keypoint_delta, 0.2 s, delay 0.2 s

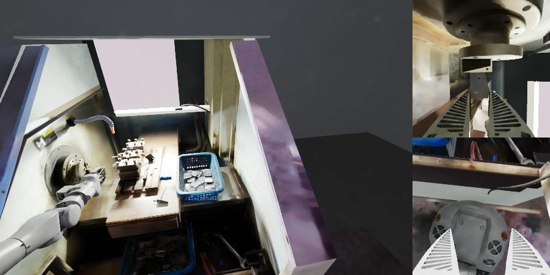R 87 854 149, -6 98 20, 96 0 27, 119. L -542 585 660, -18 26 95, -3 -97 26, 38. Base. Camera 647, 0 50 87, 100 1 0

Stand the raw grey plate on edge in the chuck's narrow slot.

L496502498501513496500488502 B500500500
